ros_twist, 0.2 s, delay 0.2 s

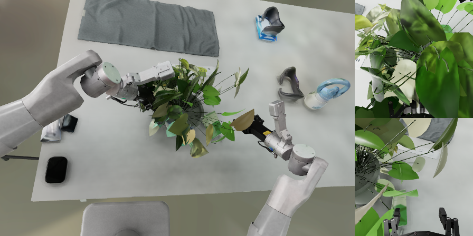R 465 -443 162, 77 30 -57, 37 -93 1, 70. L 517 -95 197, 22 -62 -75, -96 -29 -4, 4. Camera 153 -17 874, 39 -20 -90, -6 -98 19

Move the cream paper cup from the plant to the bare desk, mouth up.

right_twist: {linear: {x: 0.000, y: 0.000, z: 0.000}, angular: {x: 0.00, y: 0.00, z: 0.00}}
right_gripper: {position: 0.070}
left_twist: {linear: {x: 0.024, y: 0.079, z: 0.002}, angular: {x: 0.25, y: -0.13, z: -0.27}}
left_gripper: {position: 0.000}
